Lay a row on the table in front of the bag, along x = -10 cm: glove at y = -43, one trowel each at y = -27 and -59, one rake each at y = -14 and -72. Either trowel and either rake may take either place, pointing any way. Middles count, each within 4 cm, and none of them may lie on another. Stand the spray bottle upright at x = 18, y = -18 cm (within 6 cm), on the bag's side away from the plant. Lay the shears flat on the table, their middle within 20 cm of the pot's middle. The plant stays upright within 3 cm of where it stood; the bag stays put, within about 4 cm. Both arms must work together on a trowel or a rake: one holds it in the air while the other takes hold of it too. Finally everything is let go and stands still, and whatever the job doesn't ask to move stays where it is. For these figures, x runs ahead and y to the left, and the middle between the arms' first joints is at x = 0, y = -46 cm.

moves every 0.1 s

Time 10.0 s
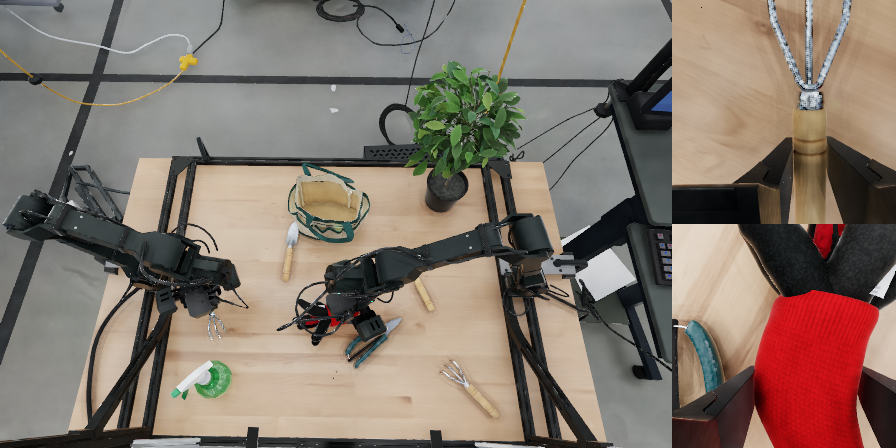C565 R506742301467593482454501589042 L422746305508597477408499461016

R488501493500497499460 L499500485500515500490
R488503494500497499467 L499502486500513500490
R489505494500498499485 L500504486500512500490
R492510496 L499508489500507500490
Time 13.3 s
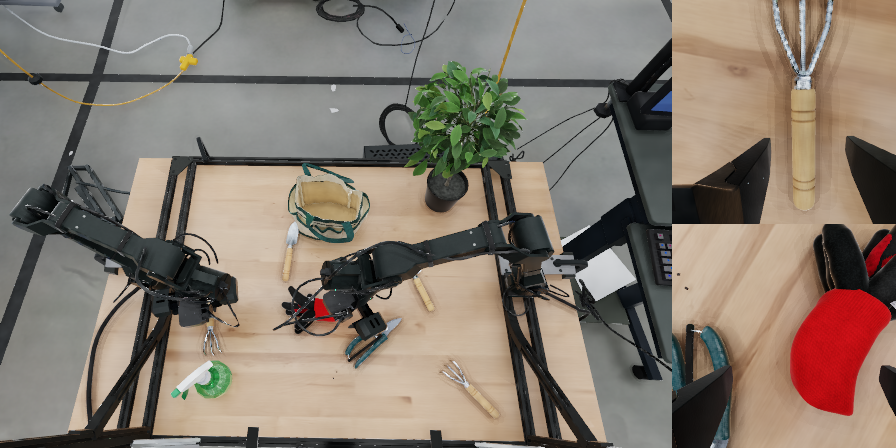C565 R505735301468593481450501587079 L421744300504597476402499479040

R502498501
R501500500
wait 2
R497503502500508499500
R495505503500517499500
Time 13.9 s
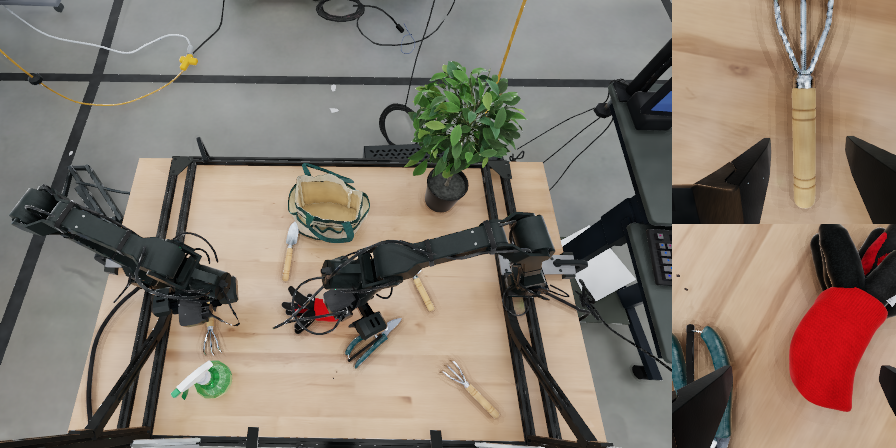C565 R505735301468593482455501589079 L421744301504597476402499479040

R494506504500521500500
R494508505500521500500
R495509504500518500500
R495509504500516500500
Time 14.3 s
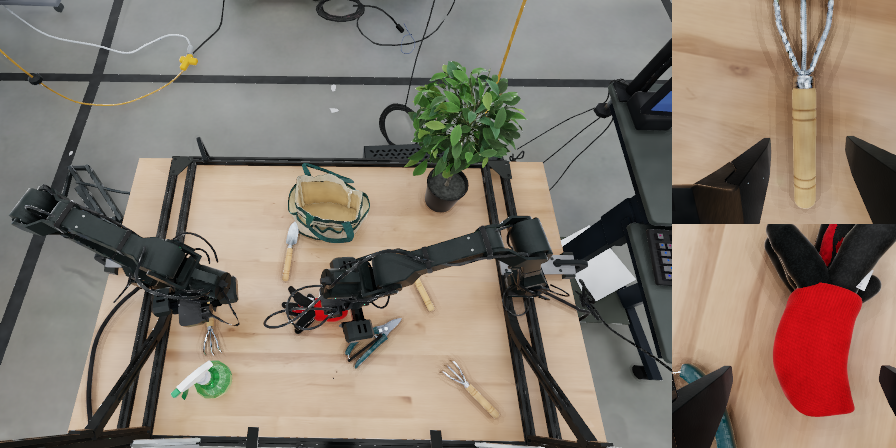C565 R503738302464593492481501598079 L421743301504597476402499479040

R494510502500509500500
R493512501500503500500
R493513501
R494513500
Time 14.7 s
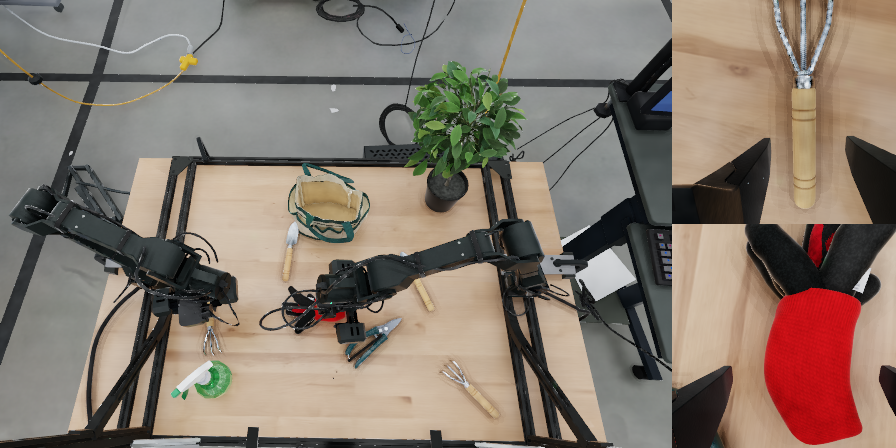C565 R500743303463593494487501599079 L421744301504597476402499479040

R495513500
R495512499
R496508499
R497507500
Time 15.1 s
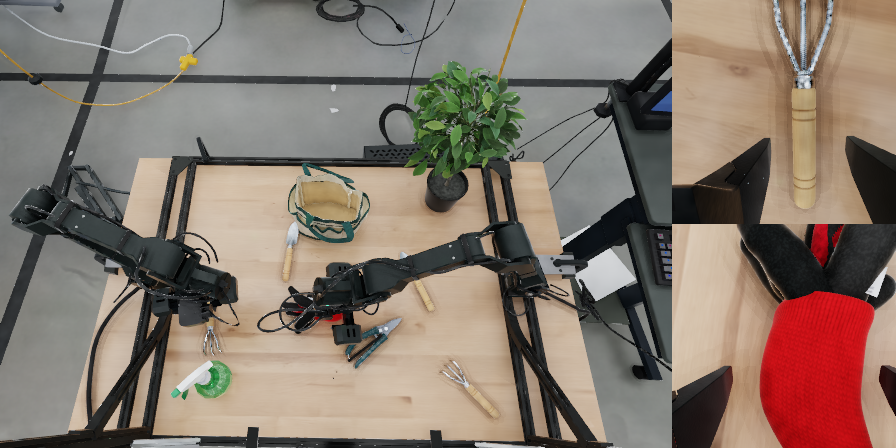C565 R498747302464593495487501599079 L421744301504597476402499479040

R497507500
R497508500
R497508499
R499505499500500500460
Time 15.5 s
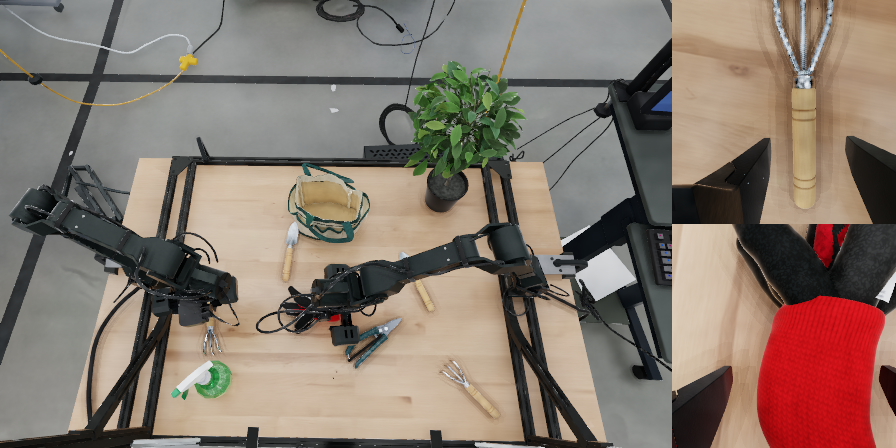C565 R497749302463593495487501599073 L421744301504597476402499479040

R500502500500500500460
R500501500500500500460
R500500500500500499460
R500500500500500500460
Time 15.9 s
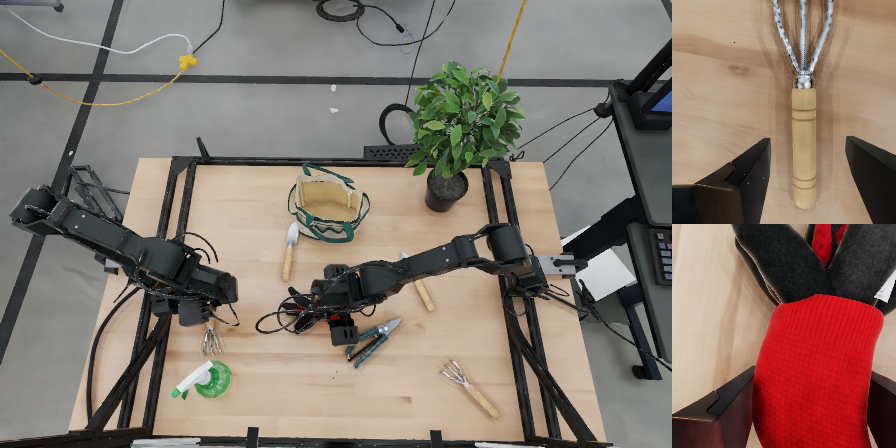C565 R497750302464593495487501599049 L421744301504597476402499479040

R500500500500500500460
R501501500500500500460
R499494500
R501489500
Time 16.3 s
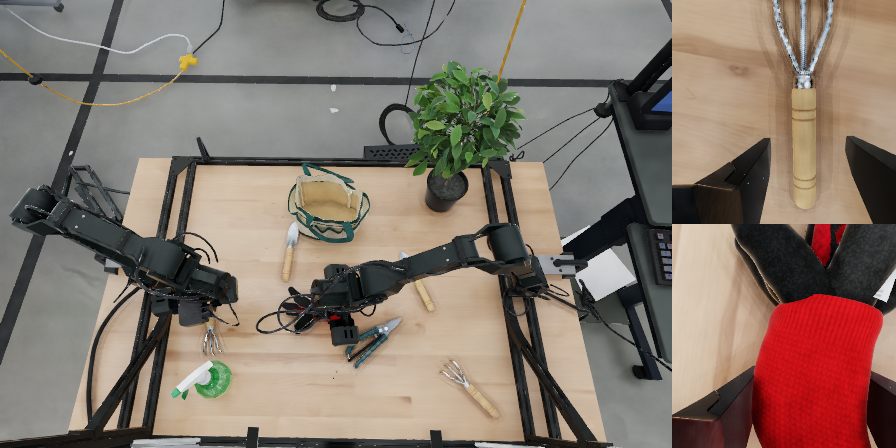C565 R497749302464593495487501599049 L421744301504597476402499479040

R499485500
R499485500
R500486500
R500486499
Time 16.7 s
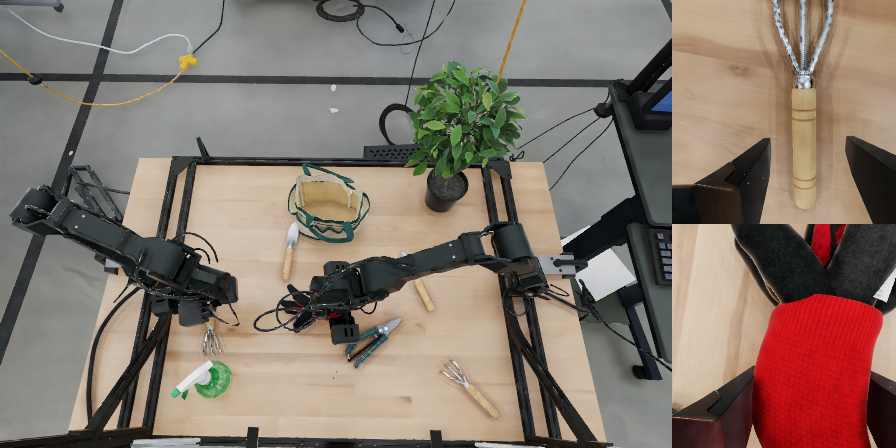C565 R497743302464593495487501599049 L421744301504597476402499479040

R499490500
R499496500
hold
hold
L501497498500502500500
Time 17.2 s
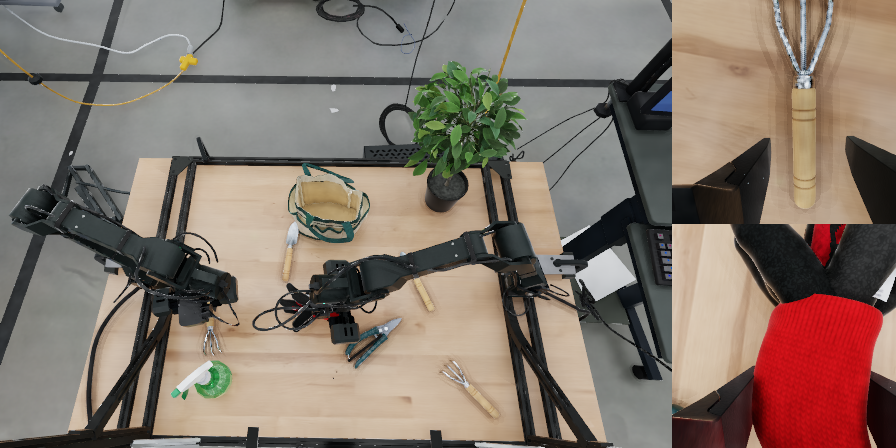C565 R497742302464593495487501599049 L421743300504597476402499479040

L504489492498505501500
L508479484495510501500
L512469476492514501500
L514462471491517502500
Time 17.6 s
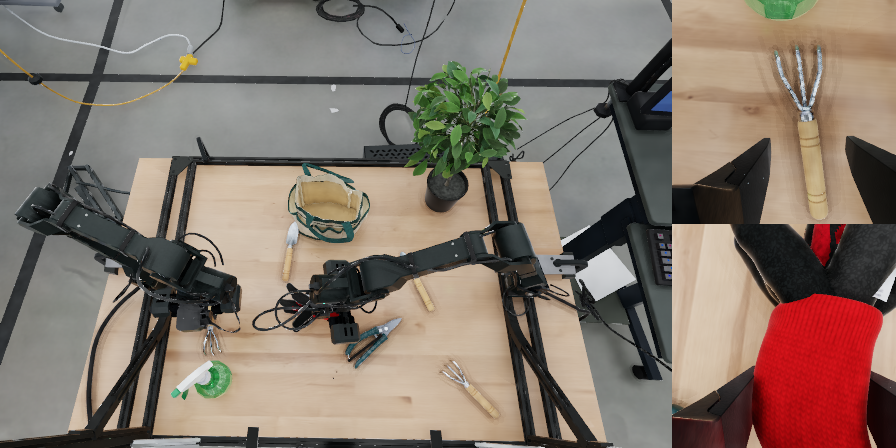C565 R497742302464593495487501599049 L425734294498595469400496494040

L514458467489519502500
L513456464488520502500
L513457464488520502500
L511459466488519501500
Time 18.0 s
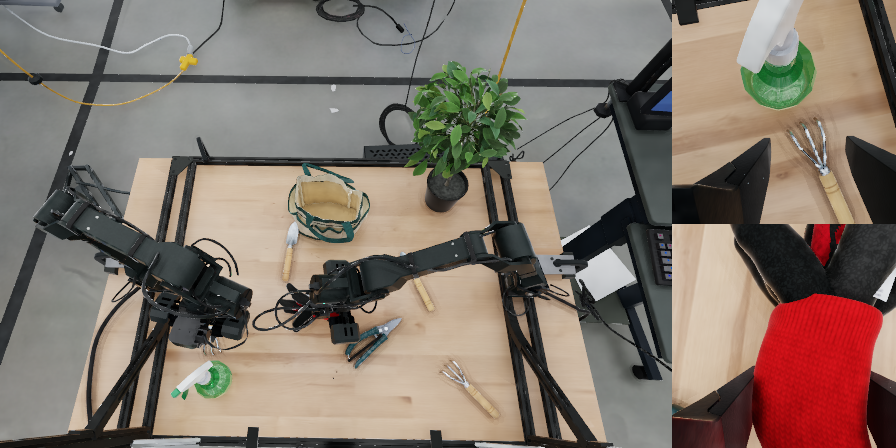C565 R497742302464593495487501599049 L431717280485589456403494522040

L510463468488517500500
L507469473490514501500
L505477479492511501500
L503486488495506500500
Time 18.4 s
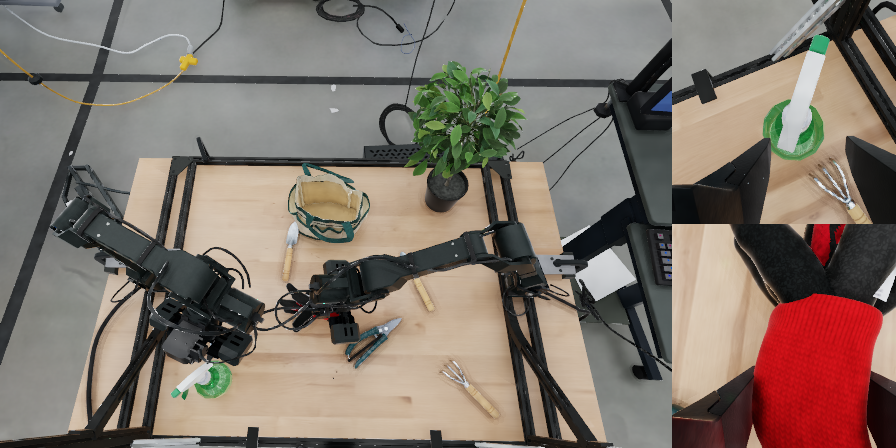C565 R497742302464593495487501599049 L434706271475582449408497540040

L501495495
hold
hold
hold
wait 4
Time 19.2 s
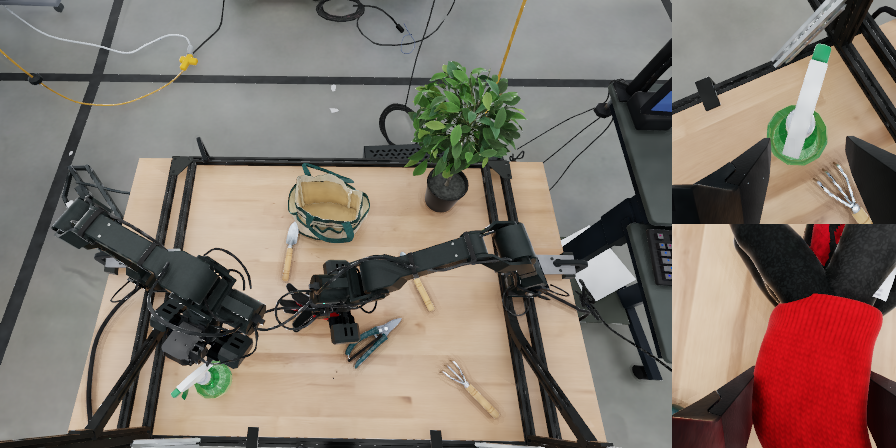C565 R497742302464593495487501599049 L434706270475582448409498541040

R501501499500492499490 L499503499501501500511
R501501498500485500490 L498506497500501500511
R501500497500481500490 L497508496500500500513
R502501498500481500490 L497509496500500500508
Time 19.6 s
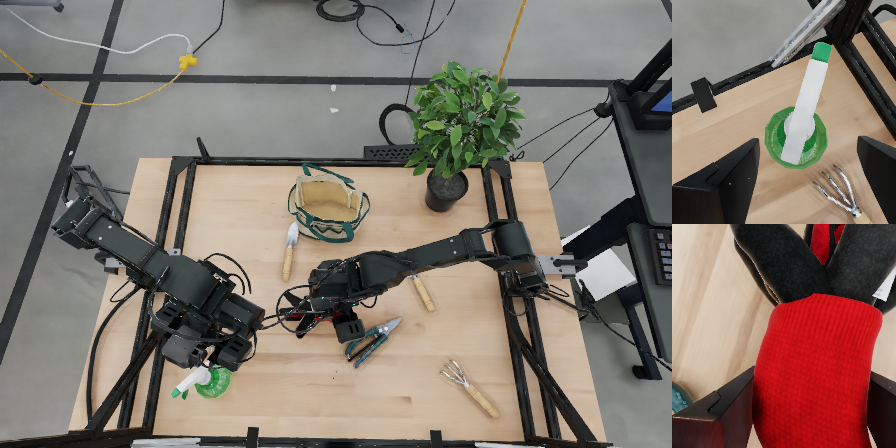C565 R497742302466593487467501595049 L433708269475582448409498541054

R501500498500480500490 L497507496500500500511
R501501498500480500490 L497508496500500500508
R501501497500481500490 L497508496500500499507
R501501497500481500490 L497508496
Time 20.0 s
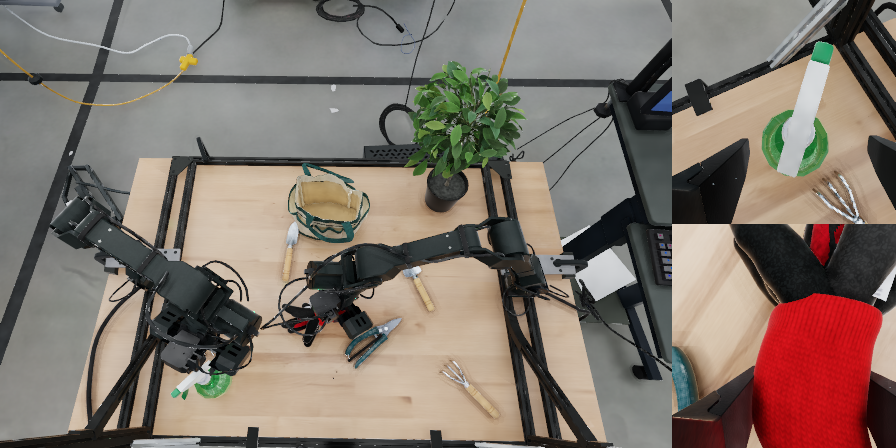C565 R498742301470593478443502582049 L432711267475582448409498541065

R501501498500481500490 L498507496
R501501498500481500490 L498507496
R501501498500481500490 L497508495
R501501498500480500490 L497508495
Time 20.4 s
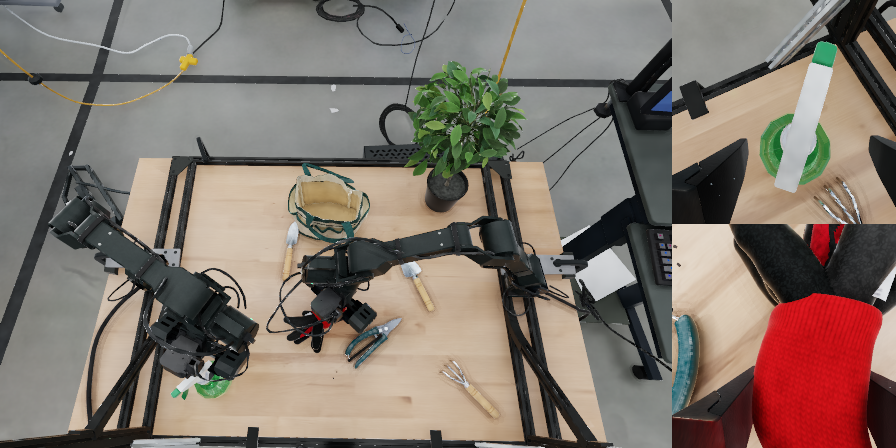C565 R498742301478593471424502564049 L430715265475582448409498541066

R501502497500482500490 L498507495
R501504498500485500490 L498507496
R501509498500491500490 L498507496
R501511499500497500490 L498507496
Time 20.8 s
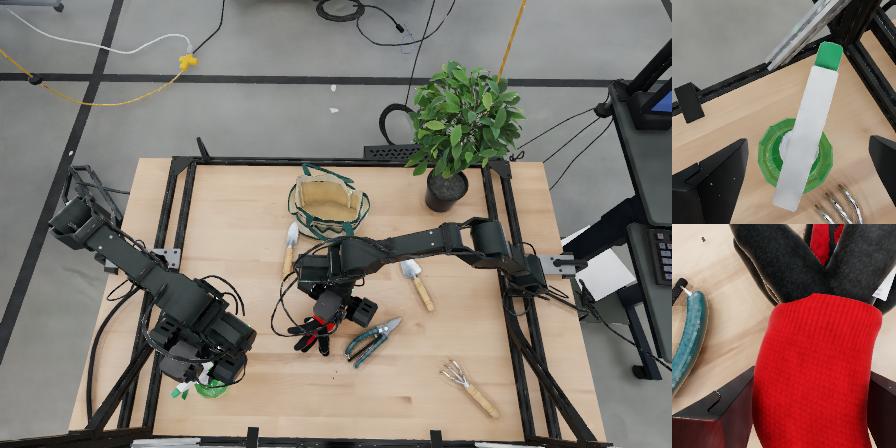C565 R498745300483593467413502550049 L430717264475582448409498541066

R501512499 L499505496
R500511499 L499504497
R500509499 L499503498
R500508500 L499504498
